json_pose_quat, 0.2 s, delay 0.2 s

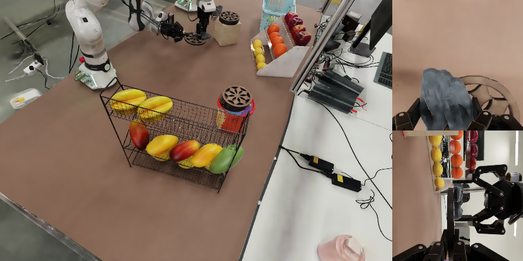R 265 -54 140, 100 6 -1, 1 0 100, 10. L 345 -5 145, 2 0 -100, 8 -100 0, 75. Camera 855 -1143 871, -23 54 -81, 88 47 6
{"right": {"position": [0.265, -0.054, 0.140], "rotation": [0.483, 0.485, 0.519, 0.512], "gripper": 0.010}, "left": {"position": [0.345, -0.005, 0.145], "rotation": [0.002, 0.999, 0.041, 0.011], "gripper": 0.075}}

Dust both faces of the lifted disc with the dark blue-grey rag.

{"right": {"position": [0.267, -0.056, 0.140], "rotation": [0.484, 0.484, 0.517, 0.514], "gripper": 0.000}, "left": {"position": [0.292, 0.062, 0.146], "rotation": [0.002, 1.000, 0.030, 0.001], "gripper": 0.035}}
